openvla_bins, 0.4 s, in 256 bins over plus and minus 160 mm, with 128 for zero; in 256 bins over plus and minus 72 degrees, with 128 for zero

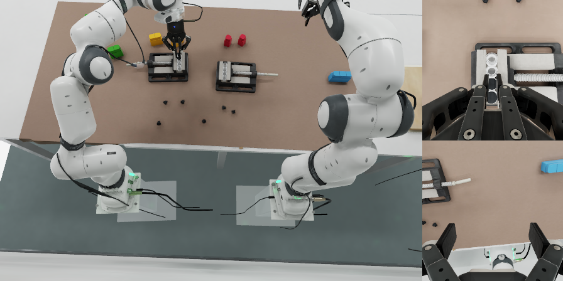R 400 -428 1008, 0 38 92, 99 14 -6, 88. L -155 -405 1272, 0 73 69, -100 2 -1, 14. Camera 1177, 1 -31 -95

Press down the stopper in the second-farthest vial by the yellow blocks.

128 128 128 128 128 128 254 128 130 134 128 128 128 10
